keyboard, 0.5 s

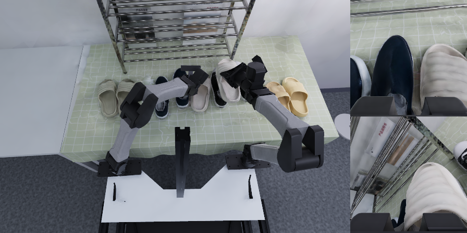R 216 691 572, -27 37 89, 61 78 -14, 9. L 57 835 581, -4 70 71, 100 5 1, 8. Camera 879, -1 89 45, 100 1 0

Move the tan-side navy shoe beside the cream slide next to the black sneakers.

R> x9 L> d8 w1 x8
